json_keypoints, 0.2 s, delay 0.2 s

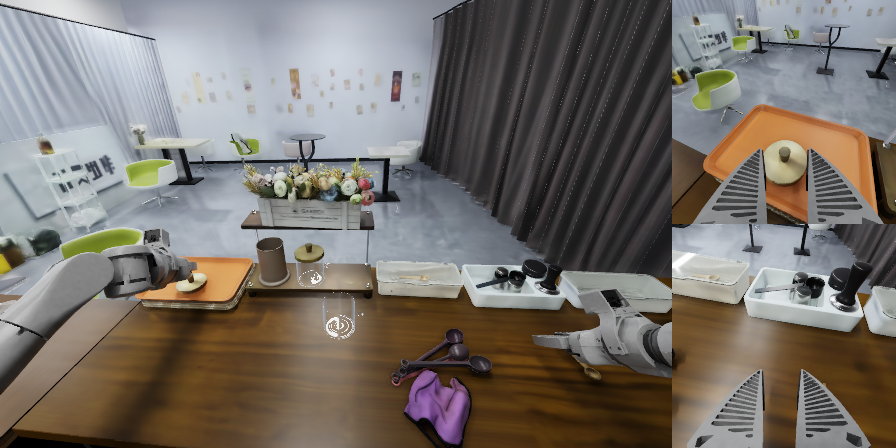R 501 -475 58, 67 1 -74, 7 -100 6, 47. L 702 483 136, 77 27 -58, 32 -95 0, 55. Base. Camera 54 22 609, 89 1 -46, 0 -100 -2
{"right": {"points": [420.3, -475.9, 146.8, 498.6, -441.9, 56.1, 503.5, -508.3, 60.0]}, "left": {"points": [608.7, 450.8, 204.8, 713.7, 447.1, 135.7, 689.3, 518.3, 135.9]}, "base": [0.0, 0.0, 0.000]}

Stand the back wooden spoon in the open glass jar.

{"right": {"points": [372.2, -545.0, 147.5, 437.2, -510.1, 47.3, 439.9, -576.1, 47.8]}, "left": {"points": [608.8, 450.8, 204.9, 714.0, 446.8, 135.8, 689.3, 518.8, 136.0]}, "base": [-0.1, 0.1, 0.000]}
